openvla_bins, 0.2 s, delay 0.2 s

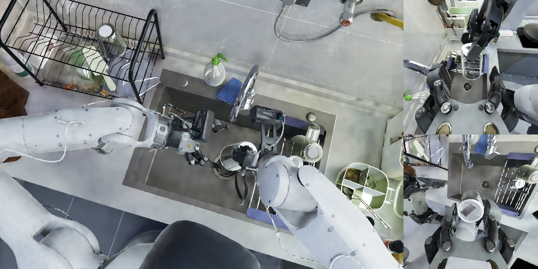R 108 41 851, -22 -23 95, 95 17 27, 60. L 52 33 850, 93 23 29, -16 96 -23, 88. Camera 1173, 0 -27 -96

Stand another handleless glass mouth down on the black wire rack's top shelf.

122 122 112 128 129 128 41 141 128 116 128 128 127 220
